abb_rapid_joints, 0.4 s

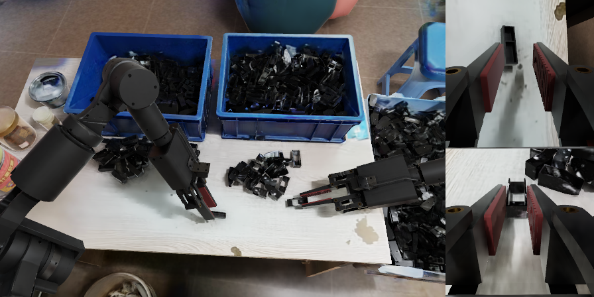R joints -62 89 99 -74 72 85 -78, 465 52 26, -10 86 -50, 99 12 -1, 18. L joints 32 59 -62 -68 -90 105 42, 429 284 46, -37 -35 -86, -93 6 37, 27. Camera 244 209 754, 43 6 -90, 5 -100 -5
T_ROB_R: MoveAbsJ [-62.4,88.7,98.9,-74.5,71.9,85.0,-78.3], vmax, fine, tool0;
T_ROB_R: g_MoveTo 18.3;
T_ROB_L: MoveAbsJ [32.2,58.6,-61.7,-68.2,-90.1,105.1,42.2], vmax, fine, tool0;
T_ROB_L: g_MoveTo 27.2;

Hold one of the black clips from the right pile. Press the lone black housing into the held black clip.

T_ROB_R: MoveAbsJ [-62.6,88.9,98.8,-74.4,71.9,84.7,-78.7], vmax, fine, tool0;
T_ROB_R: g_MoveTo 0.0;
T_ROB_L: MoveAbsJ [40.9,53.8,-63.6,-89.0,-83.7,95.6,31.3], vmax, fine, tool0;
T_ROB_L: g_MoveTo 28.4;
